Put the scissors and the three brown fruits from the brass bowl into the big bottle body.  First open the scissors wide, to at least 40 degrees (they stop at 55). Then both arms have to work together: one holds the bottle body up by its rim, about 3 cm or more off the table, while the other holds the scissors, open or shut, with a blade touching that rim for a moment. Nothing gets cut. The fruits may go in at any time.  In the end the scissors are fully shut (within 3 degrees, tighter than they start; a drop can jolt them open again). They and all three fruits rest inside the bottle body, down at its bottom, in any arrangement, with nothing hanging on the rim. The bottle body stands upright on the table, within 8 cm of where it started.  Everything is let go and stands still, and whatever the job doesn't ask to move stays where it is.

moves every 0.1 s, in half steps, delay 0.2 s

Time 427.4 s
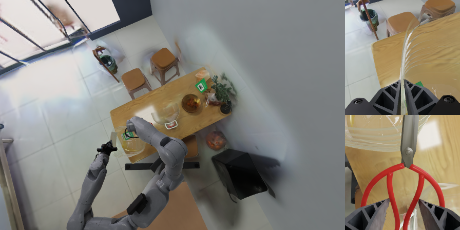C579 R447771274501600500487500599031e502666238 L380778252494572569600503506003e362731132

Re489490487 L499546497
L499532497498500499514
L499522497498500499513e499494502
L496512498497498501538e499492502
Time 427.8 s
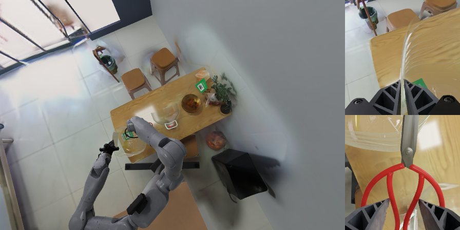C579 R447771274501600500487500599031e501666237 L380786251494573569600502506004e362733132

L495510497497498501529
L497508496499500502517
L497508496
L497508496
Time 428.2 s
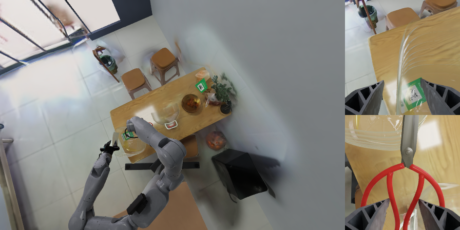C579 R447771274501600500487500599031e501665237 L380788252494573569600502507041e362733133

L499508497
L497508496
R491500495500494500490 L499504493
R482500491500490500490 L499500488
R460500481501476498490 L502478467497500501511
